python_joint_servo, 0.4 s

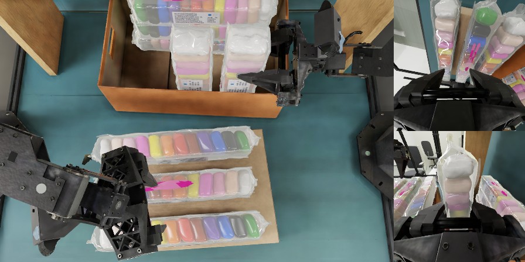R joints -35 -12 56 132 45 -147, 132 -94 211, 5 99 -15, 100 -5 0, 40. L joints -20 1 5 6 66 144, -124 59 220, 0 -32 -95, 97 24 -9, 63. Camera -157 -17 795, 27 1 -96, 1 -100 -1
right.servo_j([-0.616, -0.214, 0.986, 2.303, 0.794, -2.562])
right.gripper.move(0.040)
left.servo_j([-0.342, 0.022, 0.080, 0.111, 1.159, 2.508])
left.gripper.move(0.063)

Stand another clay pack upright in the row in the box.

right.servo_j([-0.616, -0.214, 0.986, 2.302, 0.794, -2.562])
right.gripper.move(0.000)
left.servo_j([-0.410, 0.081, 0.052, 0.129, 1.167, 2.551])
left.gripper.move(0.064)
